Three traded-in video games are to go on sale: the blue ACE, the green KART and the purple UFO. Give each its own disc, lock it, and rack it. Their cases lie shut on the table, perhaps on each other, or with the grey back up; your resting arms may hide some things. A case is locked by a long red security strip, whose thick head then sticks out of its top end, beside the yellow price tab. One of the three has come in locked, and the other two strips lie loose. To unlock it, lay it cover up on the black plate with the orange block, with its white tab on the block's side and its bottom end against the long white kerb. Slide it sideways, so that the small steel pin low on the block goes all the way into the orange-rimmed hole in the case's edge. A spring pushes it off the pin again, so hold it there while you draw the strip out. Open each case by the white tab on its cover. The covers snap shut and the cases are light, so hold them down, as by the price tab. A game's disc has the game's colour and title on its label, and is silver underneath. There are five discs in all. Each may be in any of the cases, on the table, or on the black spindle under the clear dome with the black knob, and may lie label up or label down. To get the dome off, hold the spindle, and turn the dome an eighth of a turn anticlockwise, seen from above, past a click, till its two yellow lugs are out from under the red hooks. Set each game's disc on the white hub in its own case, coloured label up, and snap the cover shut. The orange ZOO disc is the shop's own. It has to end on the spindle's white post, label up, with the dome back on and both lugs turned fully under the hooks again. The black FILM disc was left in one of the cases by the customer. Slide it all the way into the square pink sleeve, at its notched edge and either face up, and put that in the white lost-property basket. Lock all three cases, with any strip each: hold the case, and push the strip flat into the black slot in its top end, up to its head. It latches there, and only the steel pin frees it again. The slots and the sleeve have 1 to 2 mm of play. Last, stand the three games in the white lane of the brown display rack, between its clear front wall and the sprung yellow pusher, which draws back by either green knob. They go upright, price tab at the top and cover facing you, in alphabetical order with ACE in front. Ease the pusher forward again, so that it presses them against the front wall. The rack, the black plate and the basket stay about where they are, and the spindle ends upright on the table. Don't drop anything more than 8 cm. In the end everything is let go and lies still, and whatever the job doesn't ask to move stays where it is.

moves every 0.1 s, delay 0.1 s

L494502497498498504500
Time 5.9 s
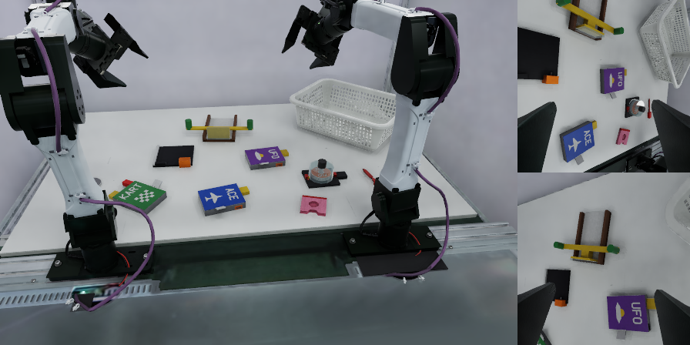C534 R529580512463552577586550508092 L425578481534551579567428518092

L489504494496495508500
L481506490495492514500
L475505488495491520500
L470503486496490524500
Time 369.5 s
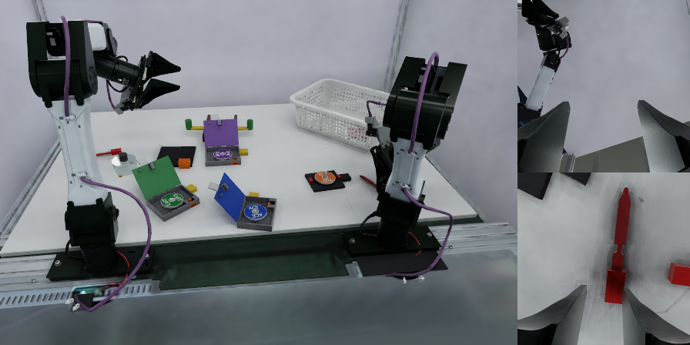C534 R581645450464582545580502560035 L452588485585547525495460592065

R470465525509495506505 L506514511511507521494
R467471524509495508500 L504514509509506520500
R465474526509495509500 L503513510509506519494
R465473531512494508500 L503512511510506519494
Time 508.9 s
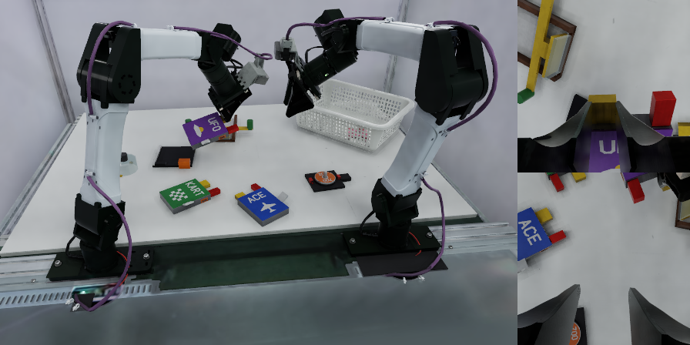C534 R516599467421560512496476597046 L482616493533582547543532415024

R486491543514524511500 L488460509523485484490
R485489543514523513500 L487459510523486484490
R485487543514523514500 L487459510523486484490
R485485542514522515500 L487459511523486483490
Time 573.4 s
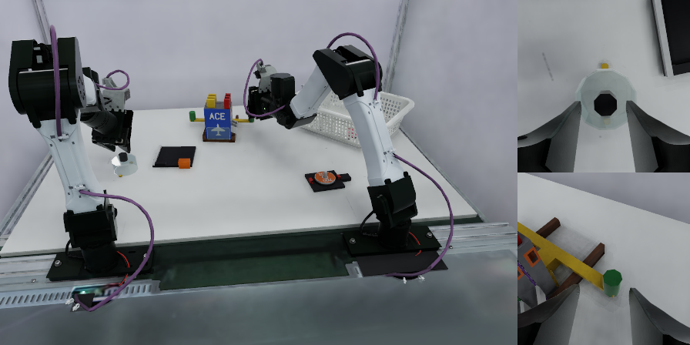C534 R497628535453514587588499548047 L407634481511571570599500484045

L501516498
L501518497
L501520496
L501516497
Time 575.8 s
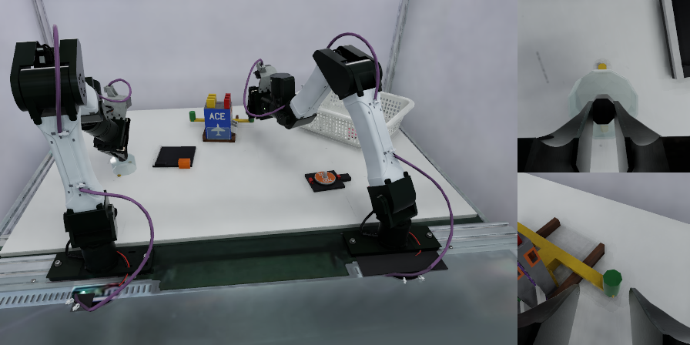C534 R497628535453514587588499548047 L406640481510570570599501485022

L500501499499500499479
R500493499499500499500 L501496495498500499490
R501488498497500498500 L503491492496500498490
R502473497496500498500 L502486495497500499490
R505459495494500498500 L501482499500500499490
R505454495496500499500 L500481502
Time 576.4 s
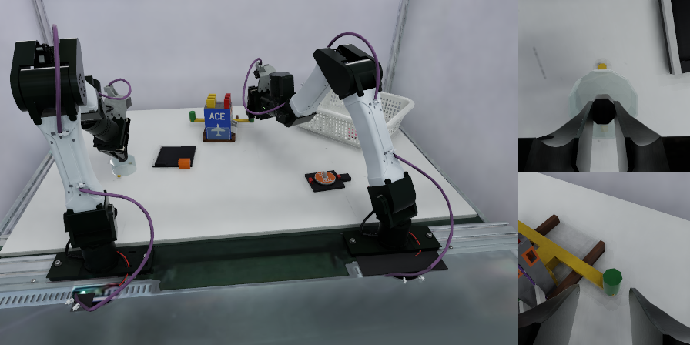C534 R497628535453518586588498548047 L407640480511573568599500485022

R512450490493503502500 L499481504504500501490
R519459483487506505500 L499481505505500501490
R528477474479508505500 L499482506505500501490
R534485469474511506500 L498482507505500501490
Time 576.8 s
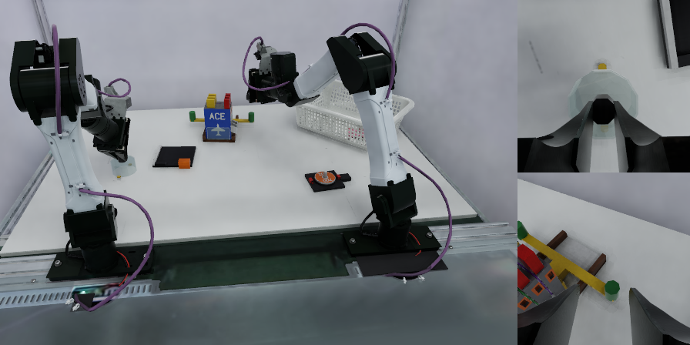C534 R498614533453521586588502547047 L407640479511574566599499485022

R540493466472513506500 L503477501503500501490
R542500464470515506500 L508472494501500501490
R540506464471515506500 L517465489500499502490
R537509464471515505500 L526462486
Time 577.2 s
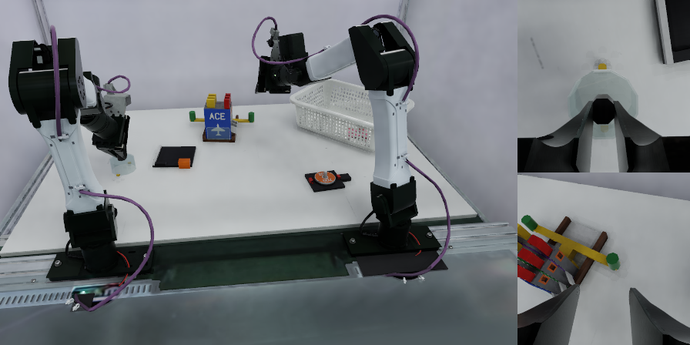C534 R506609525459536584591517537047 L408636477511574566599499485022

R532509468476513504500 L526468487499499502490
R530506470478512504500 L528471487499498502490
R528500472480512505500 L529474488499498503490
R528496473482512505500 L532475488500498503490
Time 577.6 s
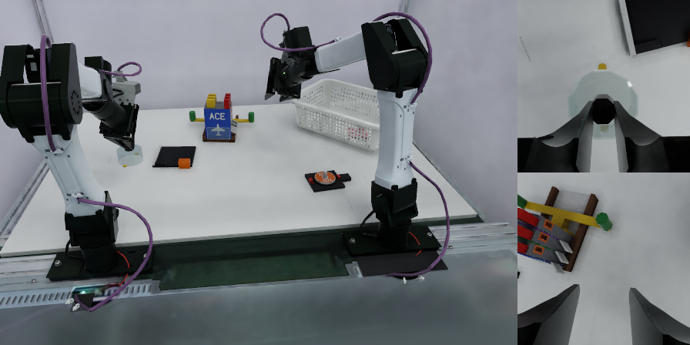C534 R513612518466553577594527523047 L417627474511575565598501482022

R527492474483513506500 L535473489501498503490
R526492473483513506500 L534473491502498503490
R525493473483513506500 L534474492502497503490
R525495472482513506500 L535476492502497503490
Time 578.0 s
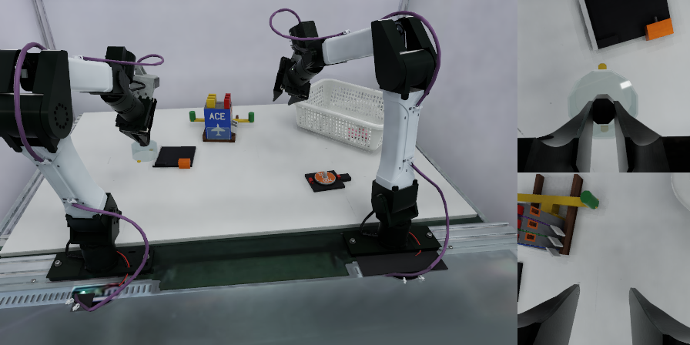C534 R519611512471563572594533509047 L429621470511576564597504478022

R524496471482513506500 L535477492503497503490
R523496470483512506500 L534477493504497502490
R523496470483512506500 L534478493504497502490
R523495470483513506500 L535477494505496502490
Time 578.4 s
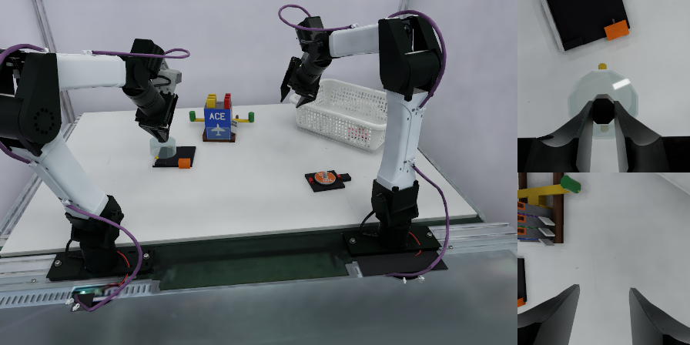C534 R525611507476571566593537493047 L443616466512576564596507474022

R523494470483513506500 L536478495505497502490
R523495470483514506500 L537481496505497502490
R523496469483513506500 L536485496504497502490
R522496468483514505500 L537487496504497502490
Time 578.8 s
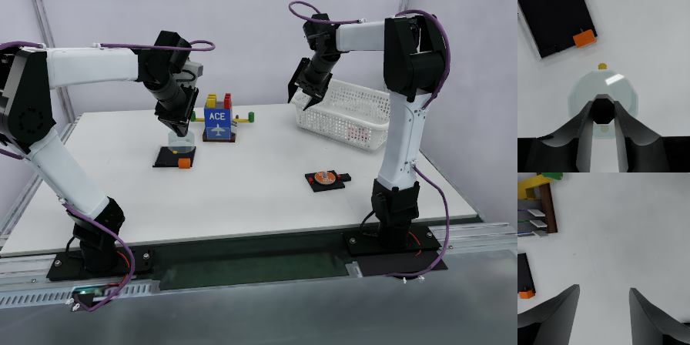C534 R530611502479578558589540478047 L456611463513574566595509470022

R517496473486511504500 L525489498503496501490
R517495473486511504500 L526488499504496501490
R518496472486511505500 L528488499505496501490
R521496470485513505500 L538487498505498502490
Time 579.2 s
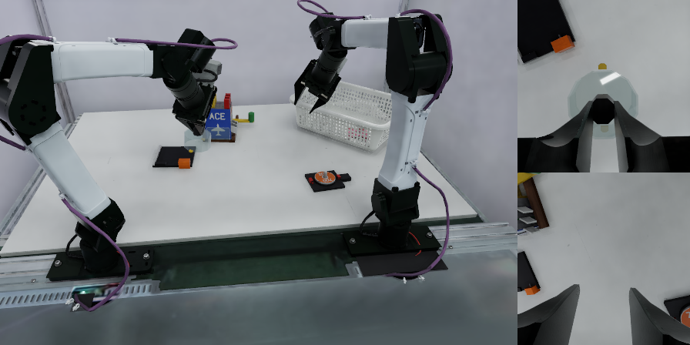C534 R535611498481584551585540465047 L467608461513574566594511469022

R517495474488511504500 L529489499505498501490
R516495473487511504500 L527489500505497501490
R516495472486511504500 L527490500506497501490
R519496470485513504500 L538488499506498501490
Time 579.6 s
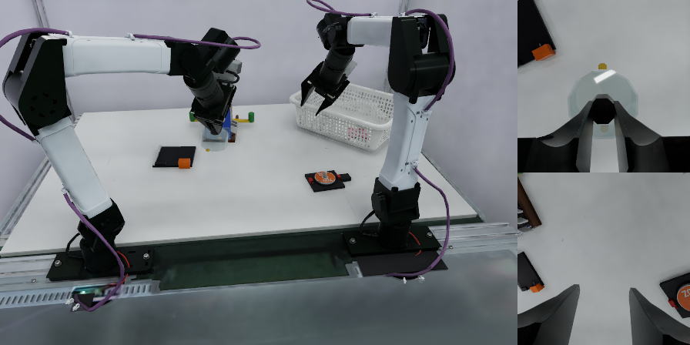C534 R539611494483588544580539454047 L478607459515572567593513466022

R516496473487511503500 L530491500505498500490
R516497472487511504500 L529492500506498500490
R516496471486512504500 L529492500506498500490
R519496469485513504500 L539489499507499500490
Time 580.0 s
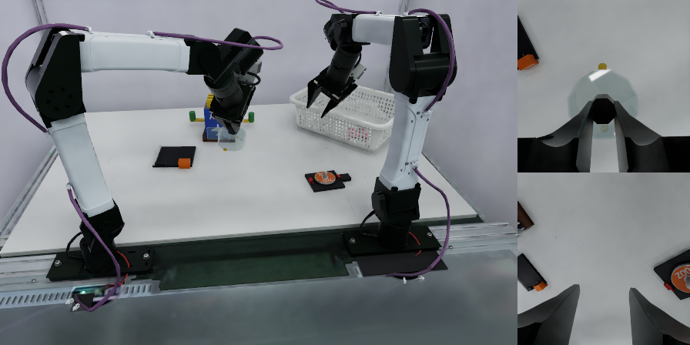C534 R543611490484591537574536443047 L489605457516571569592514464022

R515496472487511503500 L531491500506499500490
R514496471487511503500 L530493500506499500490
R514496470486512504500 L530494500507498500490
R517496468485514504500 L540492500508499499490
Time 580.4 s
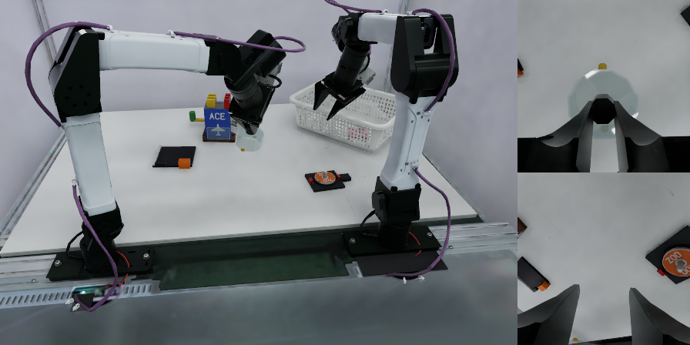C534 R547612486485594530567532433047 L500605456519569570591515461022

R515496472487511503500 L532494500507499499490
R514496471487511503500 L532495501507499498490
R513497469486512504500 L533494504508498497490
R516497467484514504500 L544492504509499496490
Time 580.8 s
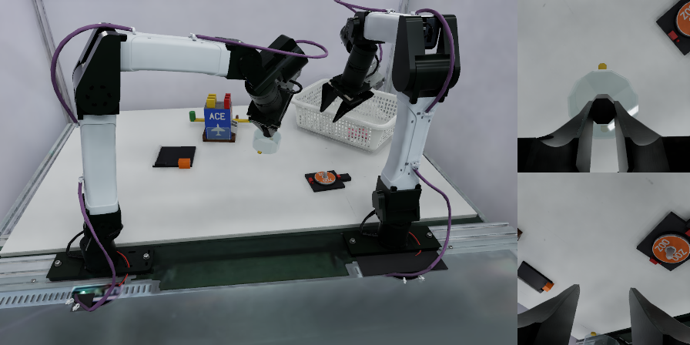C534 R551612483485596524559528424047 L510605454520567571589517458022

R513497470486511503500 L536494502508499496490
R513498468485511503500 L536497503508500496490
R512499467484512504500 L537497505508499496490
R515499465483514504500 L546496507509500494490
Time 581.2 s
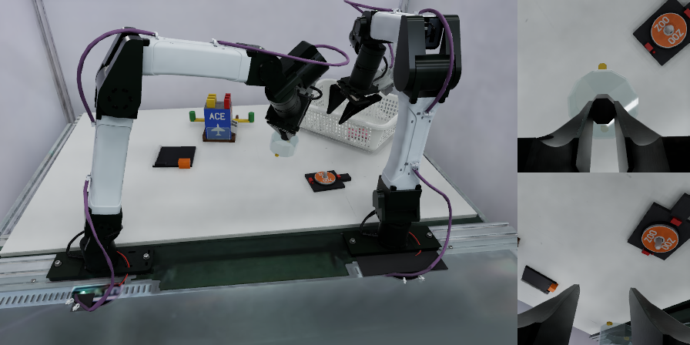C534 R555612479484597517551523417047 L521607453523565572588518456022

R512499468485512503500 L538496505508500495490
R511501466484512503500 L536501504508500495490
R510503464483512504500 L536502506509500495490
R513505462481514504500 L544504509510500493490
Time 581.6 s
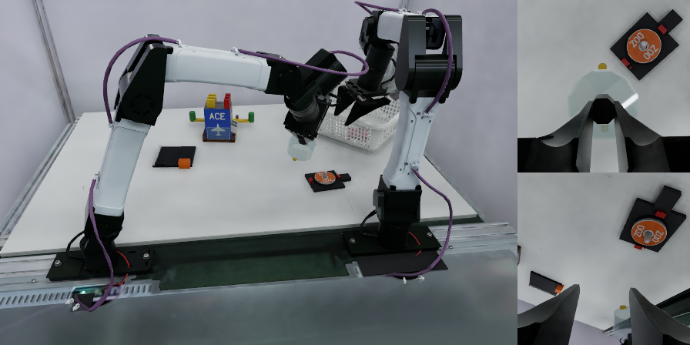C534 R559612477484598512542518411047 L532610453526563573587517454022

R514515466483514504500 L545512510509501494490
R512525469485513503500 L543518511508501494490
R509527473487511503500 L535515512507501495490
R505533480491508503500 L527512513507500495490
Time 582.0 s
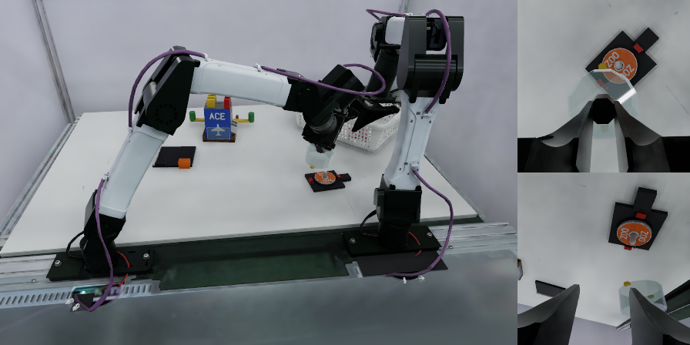C534 R564616472482598504531510405047 L543618455530560575586517452022

R503538485494506502500 L522510513506499495490
R501545486494505502500 L519510514506499495490
R500545485494504502500 L515510514505498495490
R500541485493504502500 L510508512504498496490
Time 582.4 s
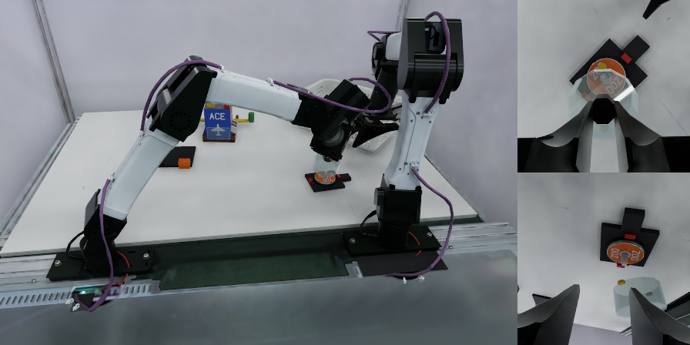C534 R565627471482598503527508404047 L549625457531558575586517451022

R499537484492504502500 L506505511504498497490
R499532482492503502500 L504502509504498497490
R499525481492503502500 L503503509504498498490
R498521480491503502500 L501507508503498499490
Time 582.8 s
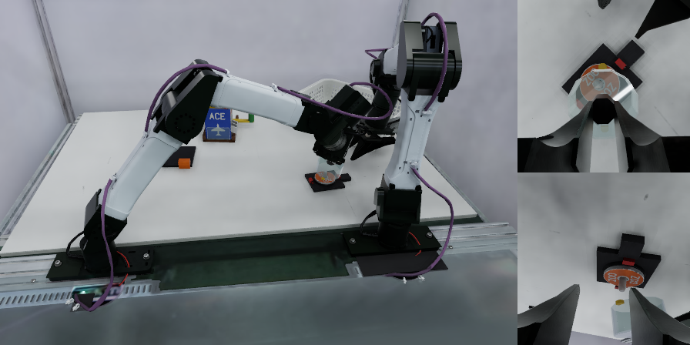C534 R565636471482598503527508404047 L551627457532557576586516451022

R498519480491503502500 L499509507503498500490
R498519478490503502500 L498510507502498500490
R498518476490503502500 L498510506502498500490
R498517476489503502500 L499509506502498500490
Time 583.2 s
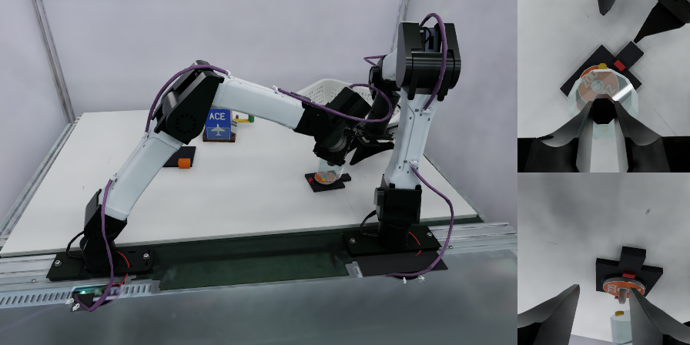C534 R565640471482598503527508404047 L551628458533557576586516451022

R498517476489503502500 L499510506502498500490
R498516476489503502500 L499510506502498500490
R498513475490503502500 L499508506502498500490
R498510476490503502500 L499506506502498500490
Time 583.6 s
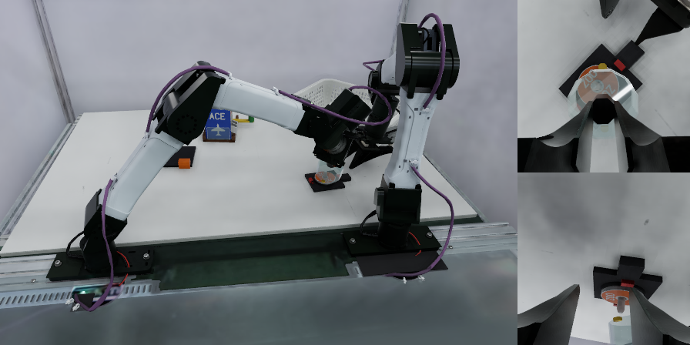C534 R565643471482598503527507404047 L551630458532557576586516451022

R498508476490503502500 L499505506503498499490
R498507477490503502500 L499504506503498499490
R498507476490503502500 L499504506503498499490
R498507476490503502500 L499501505502498500490
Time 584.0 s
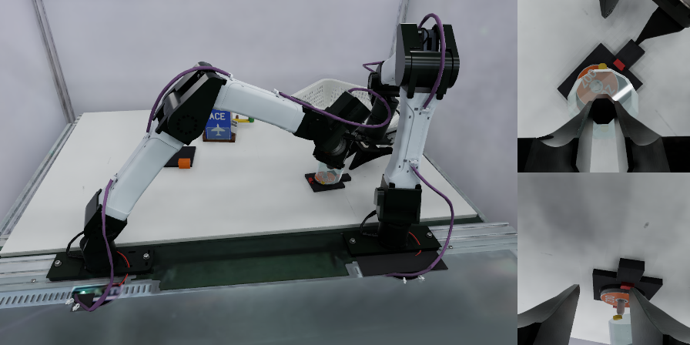C534 R565644471482598503527508404047 L551631458532556576586516451022

R498505478490503502500 L499500505
R498502484493502501500 L498500503
R498500490495501501500 L499498502
R499500493497501501500 L500497501
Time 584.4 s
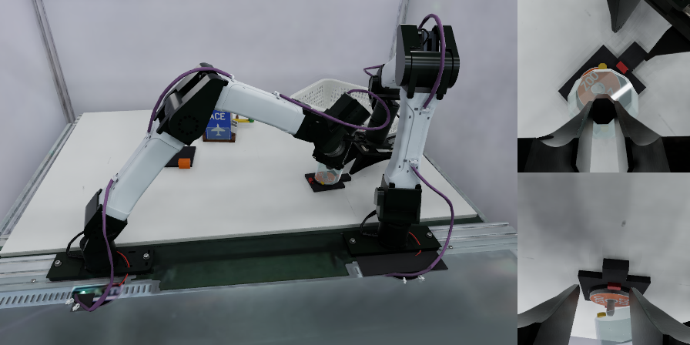C534 R565645467480598497524502403047 L551632459531556577587516453022

R499500496 L500498500
hold
hold
hold
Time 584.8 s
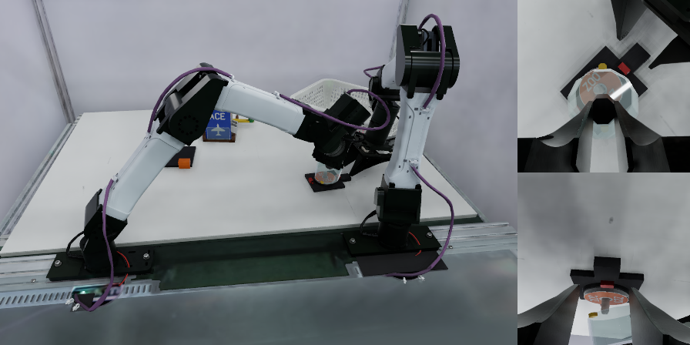C534 R565645465479598495524500403047 L550631459531555578587517453022

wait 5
L501501501
L502503502500500499490
L502507501
L502511501
L501514501
L500517501500499499490
L498518500
